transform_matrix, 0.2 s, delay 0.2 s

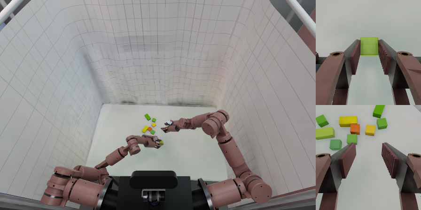R 492 -56 110, 36 50 -78, 81 -58 1, 40. L 383 -27 61, 25 -55 -80, -91 -41 0, 27. Camera -132 -23 1340, 55 1 -83, 0 -100 -1
right matrix: 0.451 0.815 0.365 0.492 0.639 -0.580 0.505 -0.056 0.623 0.006 -0.782 0.110; gripper: 0.040
left matrix: 0.331 -0.911 0.247 0.383 -0.726 -0.413 -0.549 -0.027 0.602 0.002 -0.798 0.061; gripper: 0.027

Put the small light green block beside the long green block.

right matrix: 0.452 0.817 0.358 0.487 0.640 -0.577 0.507 -0.056 0.621 0.000 -0.784 0.106; gripper: 0.041
left matrix: 0.336 -0.905 0.263 0.394 -0.718 -0.426 -0.550 -0.025 0.609 -0.004 -0.793 0.071; gripper: 0.016
